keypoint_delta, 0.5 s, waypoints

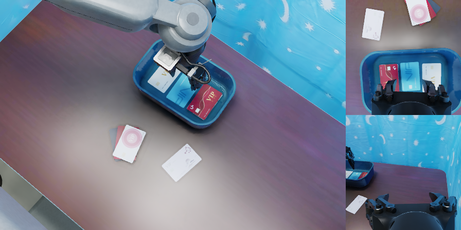R 178 864 20, 33 59 74, 91 0 -41, 89. L 25 1001 416, 0 100 0, -79 1 61, 59. Camera 1092, 0 95 31, 100 0 0

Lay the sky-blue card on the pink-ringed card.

L502512507502499498498501506
